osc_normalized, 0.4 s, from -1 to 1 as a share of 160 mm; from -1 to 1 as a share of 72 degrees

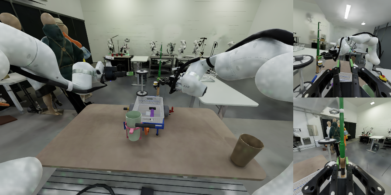R 727 -85 299, 66 75 -1, 75 -66 -1, 21. L 549 95 387, -4 -99 10, -97 6 25, 35. Camera -102 -27 571, 88 4 -47, 6 -100 1

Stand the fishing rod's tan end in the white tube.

[-0.001, -0.003, -0.215, 0.000, 0.000, 0.000, 0.99, 0.000, 0.000, 0.000, 0.000, 0.000, 0.000, 0.15]
